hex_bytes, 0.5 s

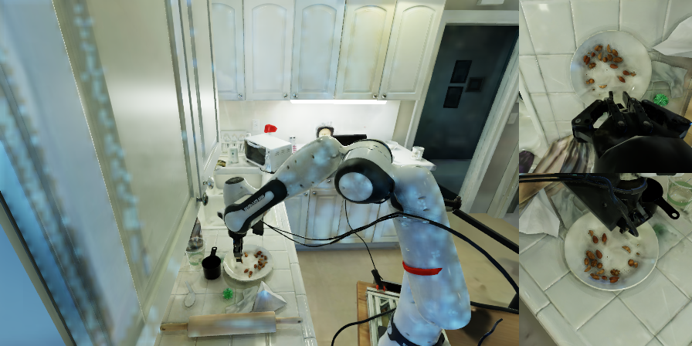R -83 726 785, 1 100 0, 0 0 -100, 29. Camera 792, 0 41 91, 100 0 0

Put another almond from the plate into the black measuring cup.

94079D8E58007FE8A3AB8
